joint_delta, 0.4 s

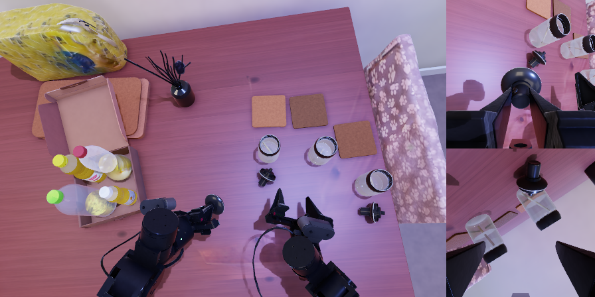R joints 42 90 43 14 32 55, 362 -93 110, 88 10 -46, 18 83 52, 87. L joints -26 80 60 -29 11 -42, 328 117 170, 52 -43 -74, 6 -84 53, 21. Camera 298 -5 851, 25 12 -96, 1 -99 -12

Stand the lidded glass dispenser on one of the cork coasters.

R469582461679573328501 L504642715265442428479
